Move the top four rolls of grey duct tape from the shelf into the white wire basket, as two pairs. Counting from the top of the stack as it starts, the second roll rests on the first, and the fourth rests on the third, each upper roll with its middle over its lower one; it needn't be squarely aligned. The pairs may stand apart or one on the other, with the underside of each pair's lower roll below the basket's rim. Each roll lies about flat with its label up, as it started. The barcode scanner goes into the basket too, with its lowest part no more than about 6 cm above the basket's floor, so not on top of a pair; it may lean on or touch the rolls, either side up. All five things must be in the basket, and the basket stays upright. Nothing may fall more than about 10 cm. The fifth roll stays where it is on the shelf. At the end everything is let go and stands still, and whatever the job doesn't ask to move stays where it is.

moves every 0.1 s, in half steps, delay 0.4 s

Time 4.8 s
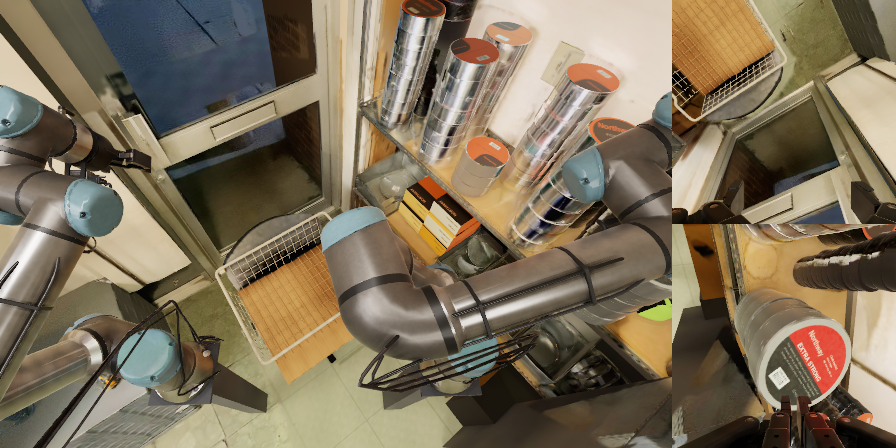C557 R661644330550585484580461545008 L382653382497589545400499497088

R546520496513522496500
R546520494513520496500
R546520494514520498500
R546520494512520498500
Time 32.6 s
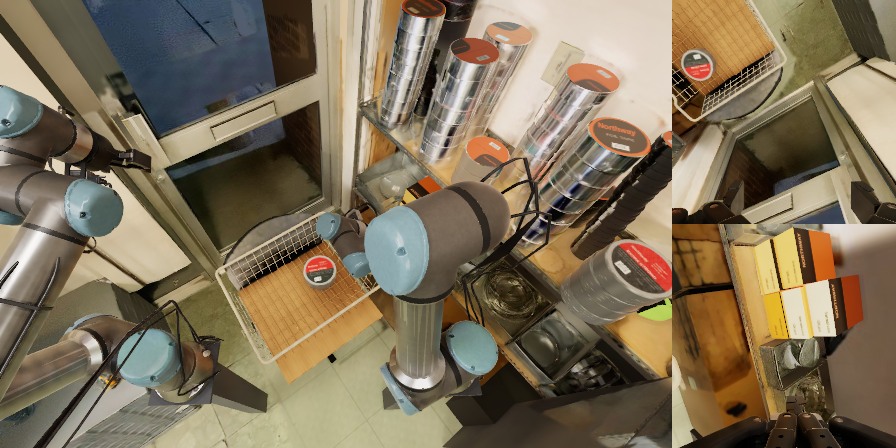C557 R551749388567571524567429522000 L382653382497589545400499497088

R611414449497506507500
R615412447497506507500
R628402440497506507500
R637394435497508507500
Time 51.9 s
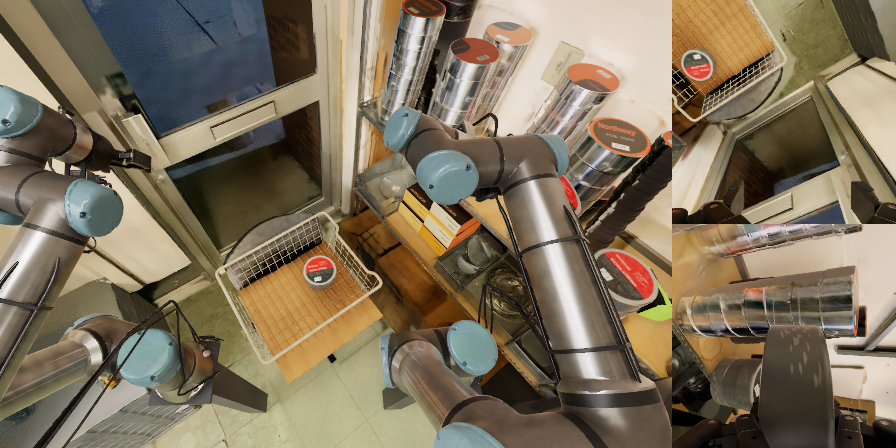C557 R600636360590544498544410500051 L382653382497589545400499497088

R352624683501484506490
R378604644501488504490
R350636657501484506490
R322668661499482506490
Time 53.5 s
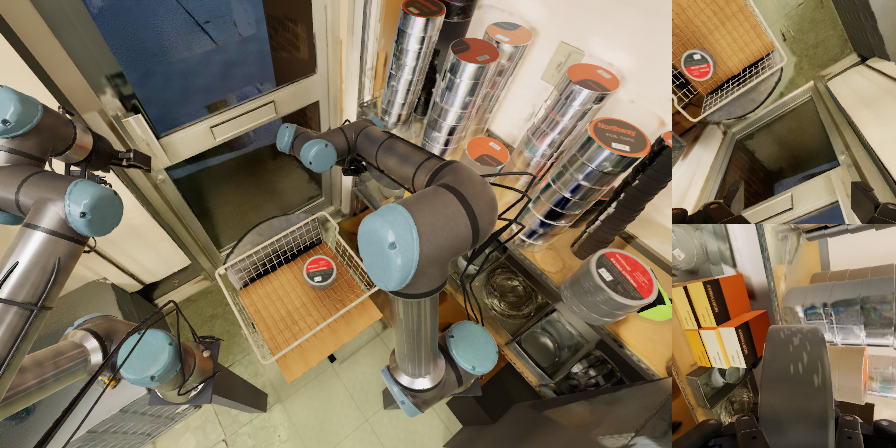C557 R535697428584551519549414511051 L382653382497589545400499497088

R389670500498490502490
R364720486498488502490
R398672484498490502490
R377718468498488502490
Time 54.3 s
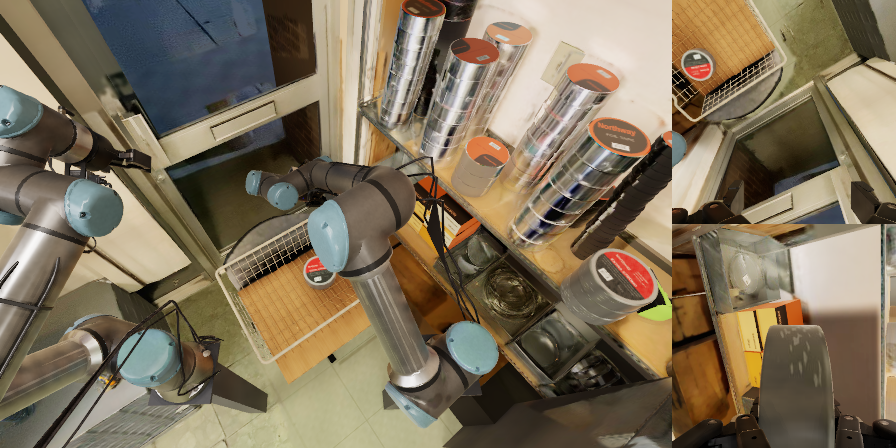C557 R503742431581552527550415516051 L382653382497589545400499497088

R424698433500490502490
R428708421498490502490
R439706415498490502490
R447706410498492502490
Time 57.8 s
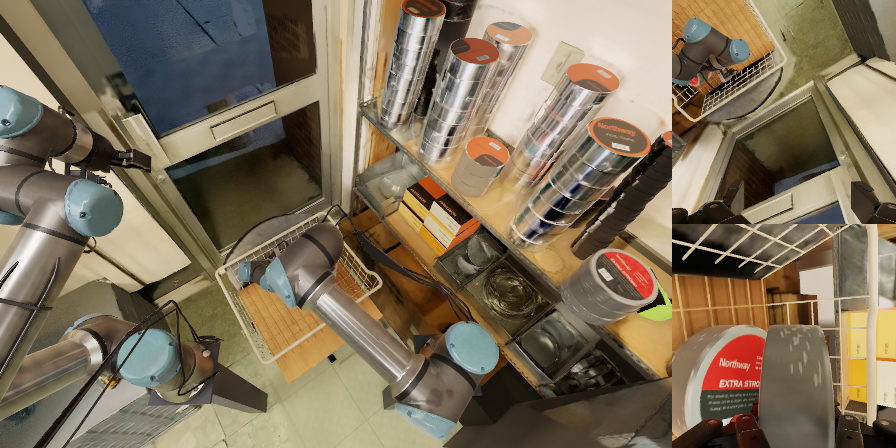C557 R479830407575555536549416524051 L382653382497589545400499497088

R484544487500500500530
R482538489500500500516
R477530486
R471520485
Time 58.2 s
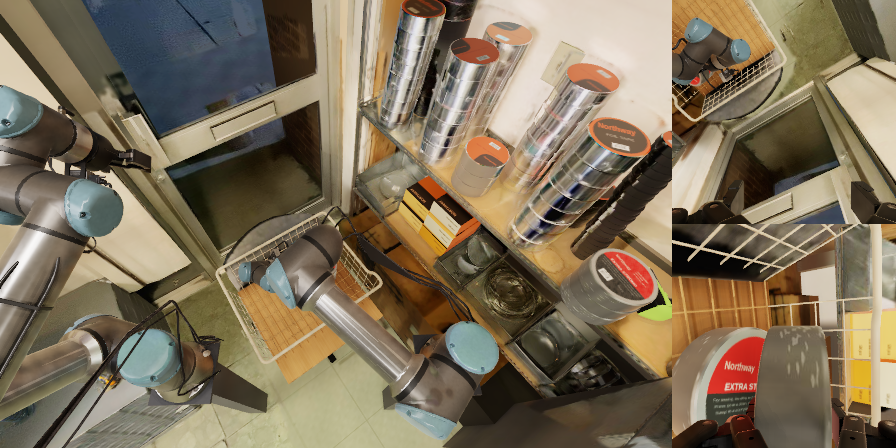C557 R478833407575555537549416524064 L382653382497589545400499497088

R465514482
R460510478
R458508479
R456506477
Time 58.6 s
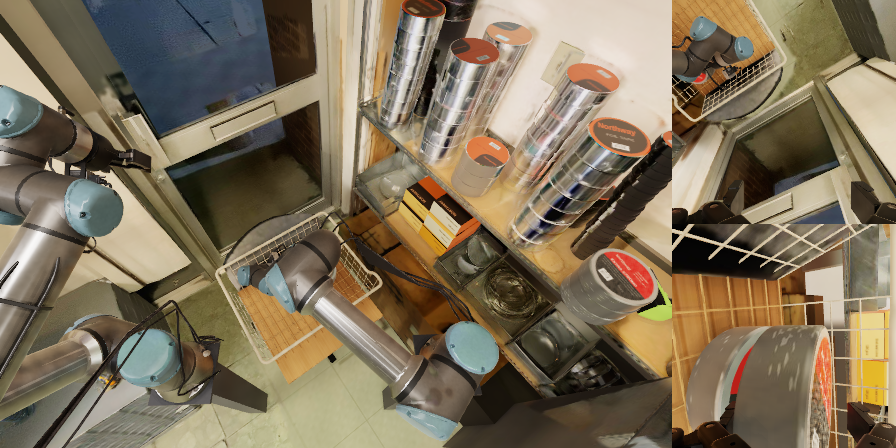C557 R476837406575555537549416524087 L382653382497589545400499497088

R460506478
R471460483
R482414489
R491370493
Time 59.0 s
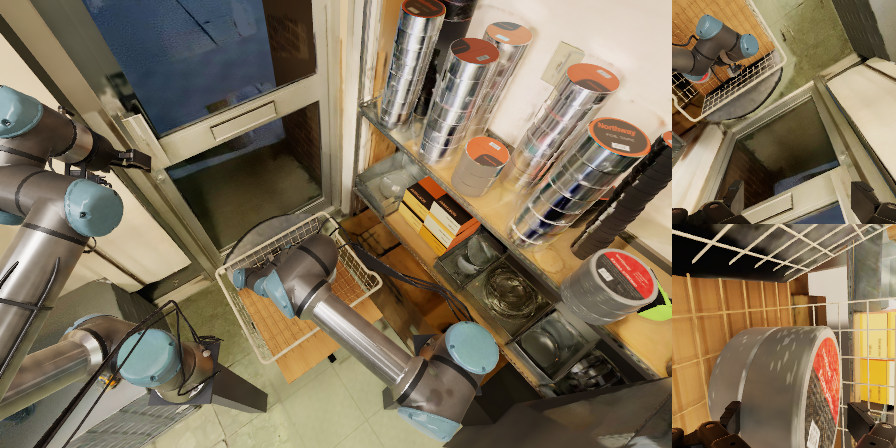C557 R471839404575555537549416524087 L382653382497589545400499497088

R493336497
R496366499
R498404498
R500444498
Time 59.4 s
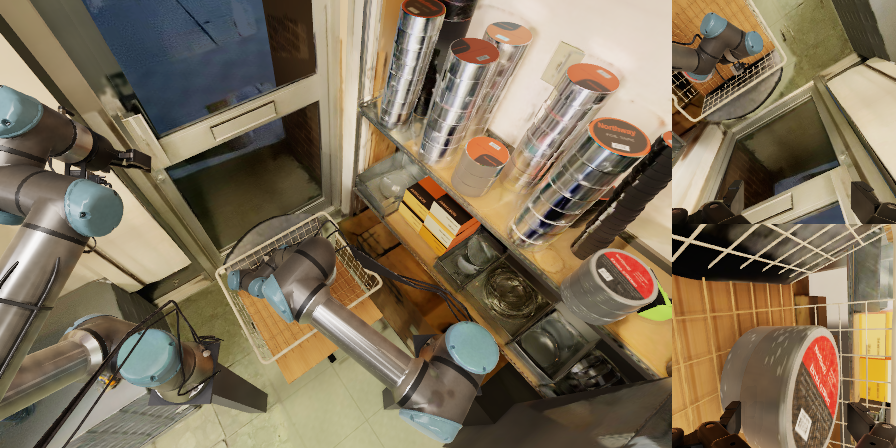C557 R467835401575555537549416524087 L382653382497589545400499497088

R500470498
R500484498
R500492498
hold
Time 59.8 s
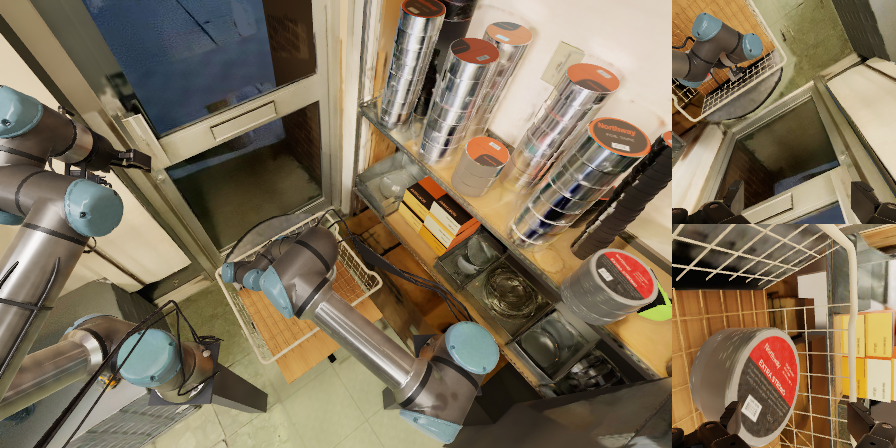C557 R467820401575555537549416524087 L382653382497589545400499497088

hold
hold
R500504502
R500504502
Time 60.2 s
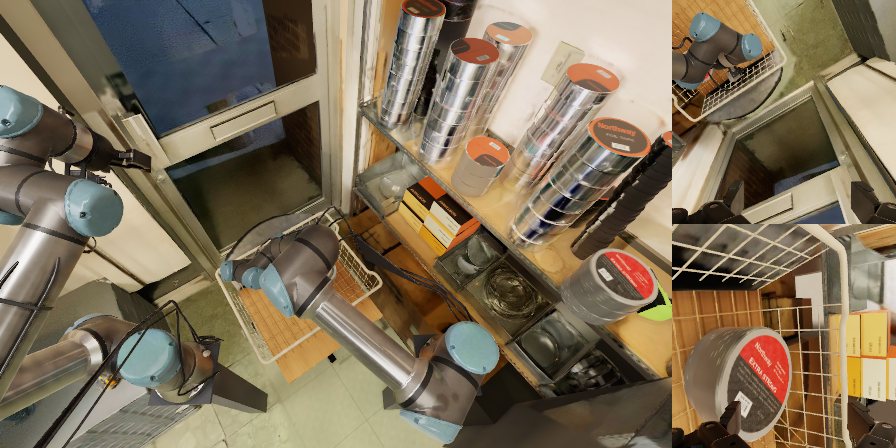C557 R467816401575555537549416524087 L382653382497589545400499497088

R530468499497504505460
R562432496495508509460
R596400492494510513460
R616376489492514515490
R631370484493514517460
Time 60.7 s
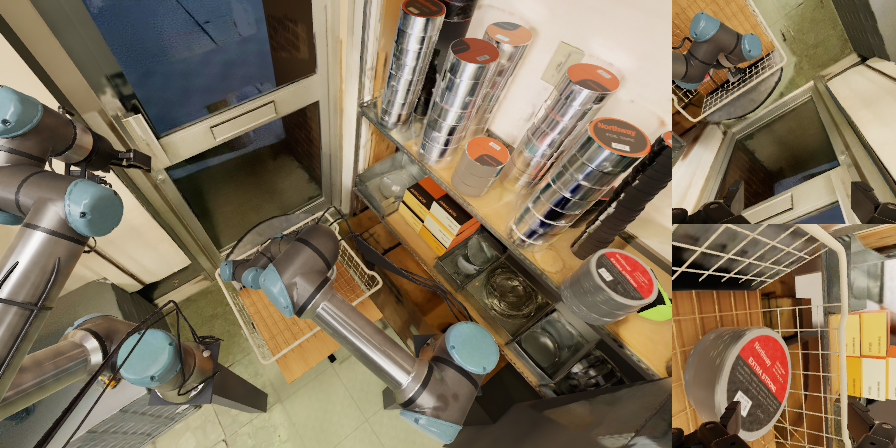C557 R467816401575555537549416524087 L382653382497589545400499497088

R603398485494512513460
R609400482494512513460
R614400479494512513460
R628392475494512513464
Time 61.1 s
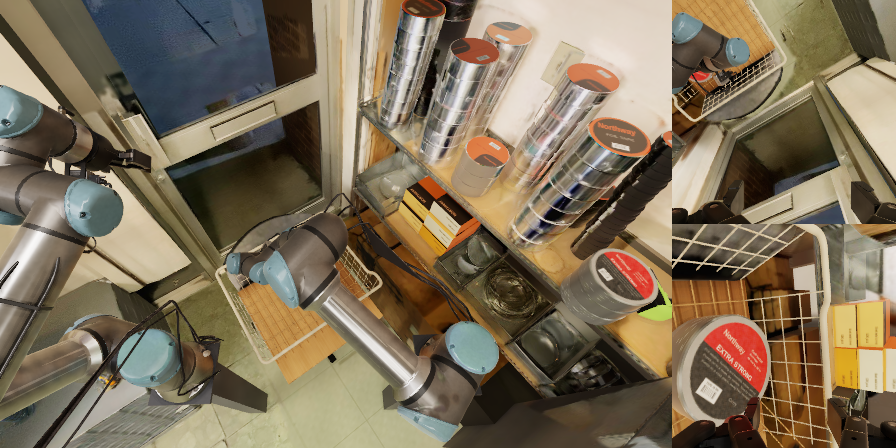C557 R476806400574559532554419524053 L382653382497589545400499497088

R641386471494512513478
R612412477496510511491
R615412475496510511493
R621410472496510511500
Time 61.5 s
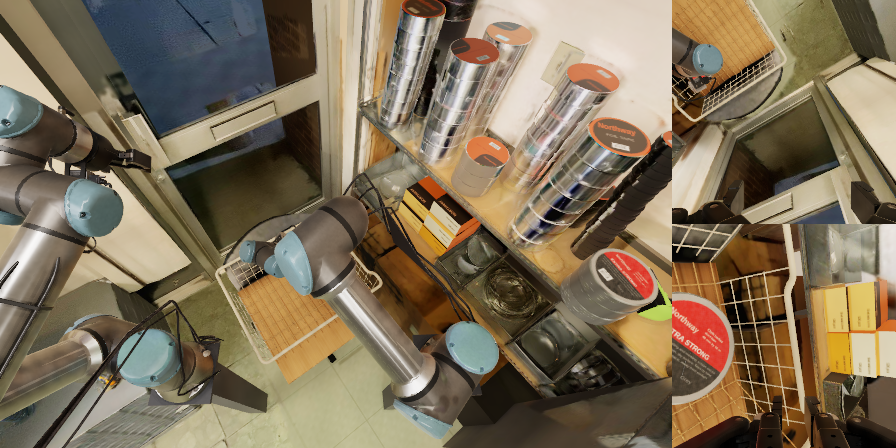C557 R490793398572564527560423523015 L382653382497589545400499497088

R635402468494510513500
R646396462494512513500
R614420469496508511500
R618420466496508511500
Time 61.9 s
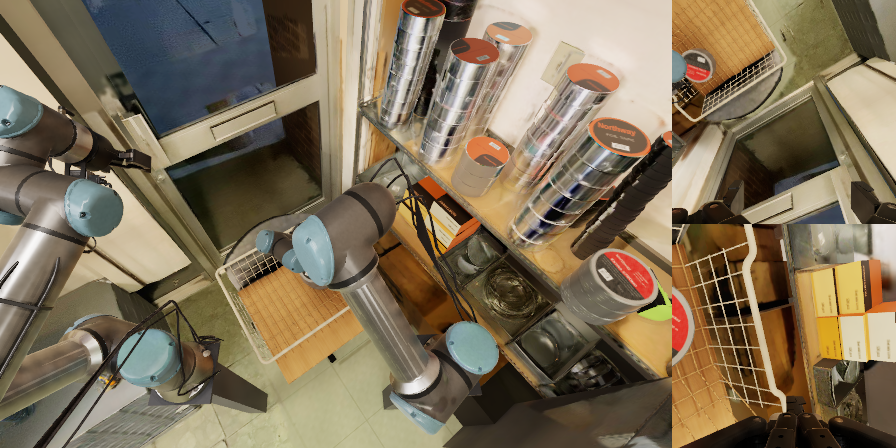C557 R504782395570568522564427522000 L382653382497589545400499497088

R624420463495508509500
R637412459496510511500
R649404455496510511500
R618426464497508509500
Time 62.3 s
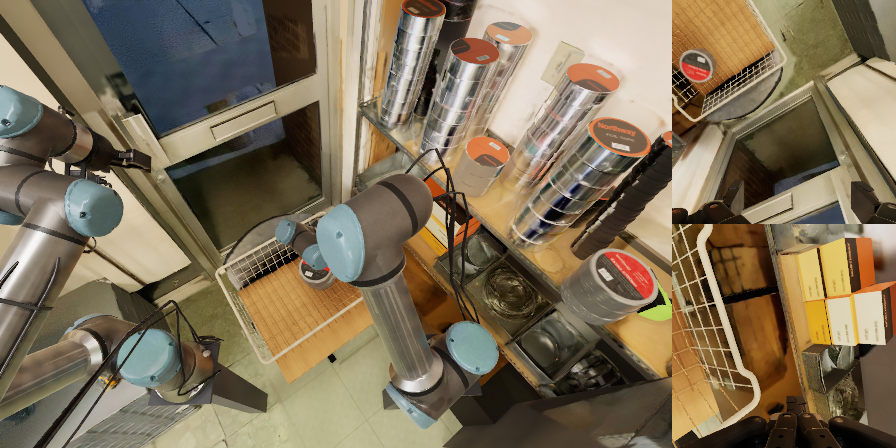C557 R520770392567572518569431521000 L382653382497589545400499497088

R619424462497508509500
R623422459497508509500
R637414455497508509500
R648406451497508509500
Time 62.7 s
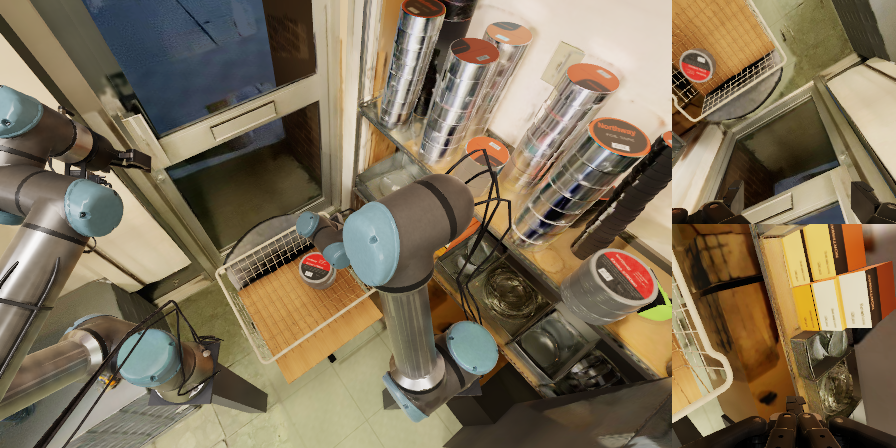C557 R535760387565575514573434519000 L382653382497589545400499497088

R617428460497506507500
R619426458497506507500
R622424455497508507500
R636414451497508507500
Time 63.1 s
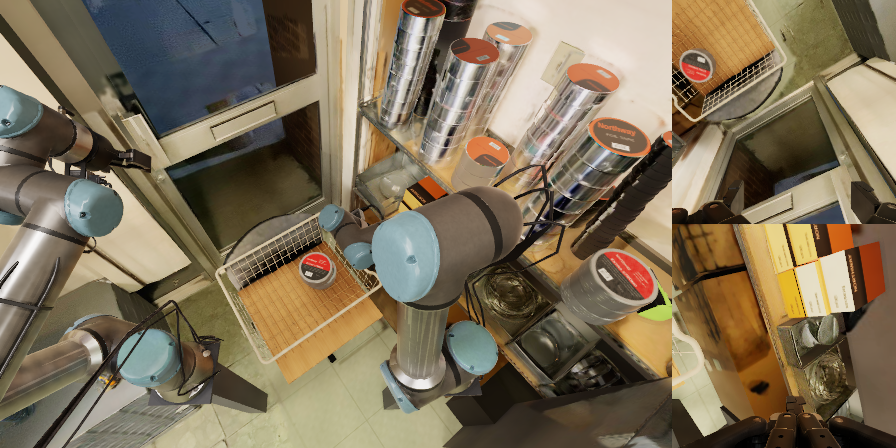C557 R550750383562578511576437517000 L382653382497589545400499497088

R647406445497508507500
R614428455499506506500
R618426454499506506500
R622424451499506506500
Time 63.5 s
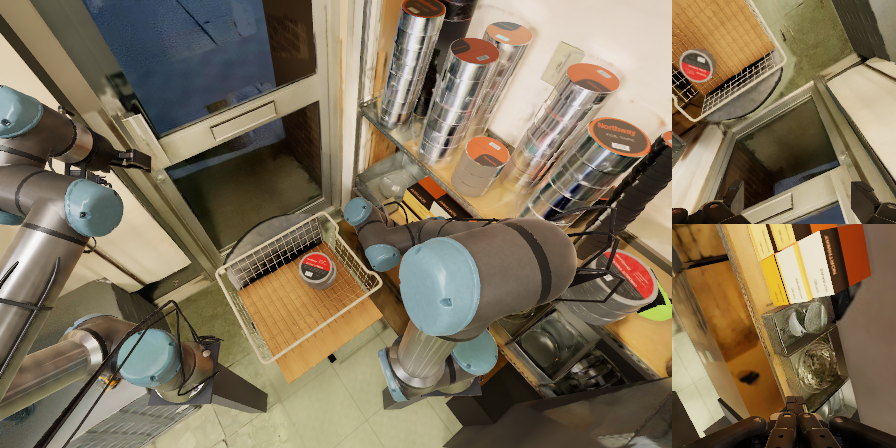C557 R565740378560579508578439516000 L382653382497589545400499497088

R635416447499506506500
R644408442499506506500
R614428453
R615426450
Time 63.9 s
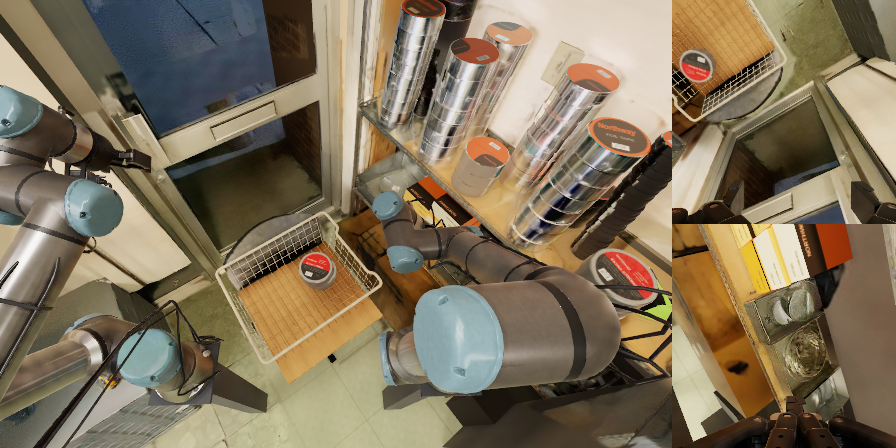C557 R581730373558581506580442514000 L382653382497589545400499497088

R619424450499504504500
R633416446
R644408440
R612426453
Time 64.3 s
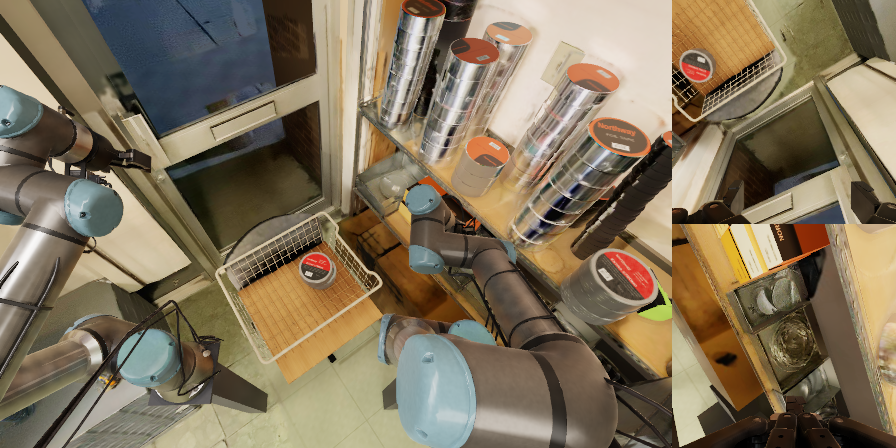C557 R597720367556583505582444512000 L382653382497589545400499497088

R616422452500502502500
R619420450
R633412446501504504500
R642404440
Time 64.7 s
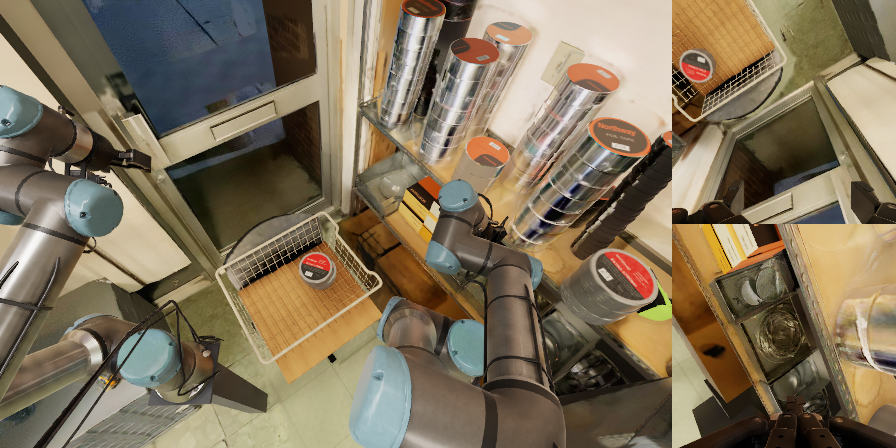C557 R612710361555584503583445511000 L382653382497589545400499497088

R612424451
R615422449
R619420448502502502500
R632412442
